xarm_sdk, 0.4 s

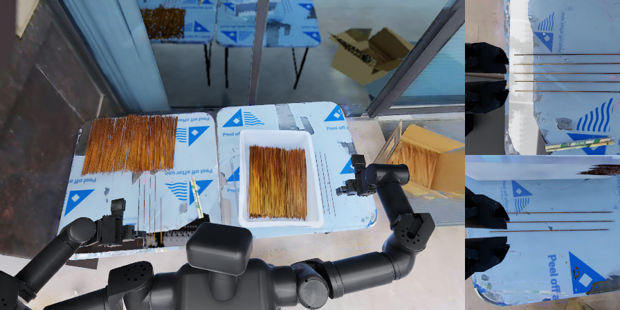R 382 -570 129, 15 -1 -99, -7 -100 0, 13. L 220 372 139, 10 -12 -99, 8 -99 12, 11. Camera -2 -14 1288, 47 -3 -88, -5 -100 1
right.set_servo_cartesian([381.8, -569.9, 128.8, 179.8, -8.7, -3.8])
right.set_gripper_position(134)
left.set_servo_cartesian([219.7, 371.5, 139.3, 172.8, -4.8, 5.5])
left.set_gripper_position(118)

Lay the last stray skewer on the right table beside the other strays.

finish()
